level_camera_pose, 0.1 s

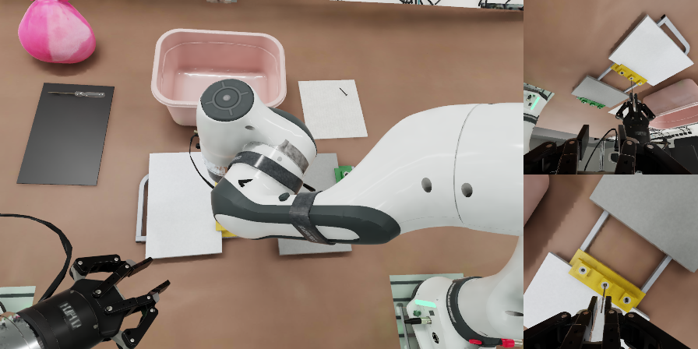R -6 729 260, 0 100 2, 61 2 -79, 10. L -108 542 51, 56 67 49, -65 0 76, 38. Camera 859, 9 92 37, 99 -10 0
R499682315500600502561502421010 L473635263556567549435500576038

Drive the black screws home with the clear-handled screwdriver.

R498684314500600499510499401000
